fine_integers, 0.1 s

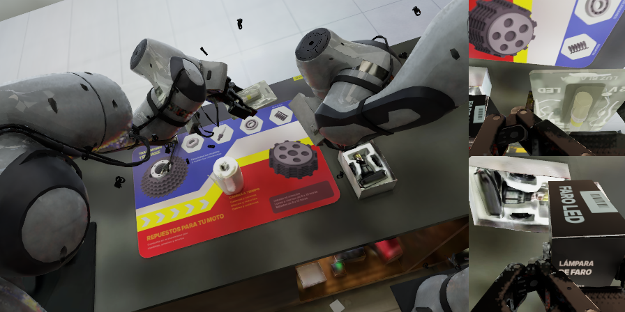R 444 -292 153, 4 -37 -93, 99 15 -2, 57. L 590 -46 187, 10 -56 -82, 99 17 0, 82. Camera 0 0 876, 54 4 -84, -23 -95 -19
44374,-29170,15294,18444,21622,-3701,5733,58993,-4574,18661,16897,20106,-5305,8230

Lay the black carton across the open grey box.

42090,-29270,15262,18969,21240,-3798,5695,59004,-4563,18647,16906,20103,-5314,8151
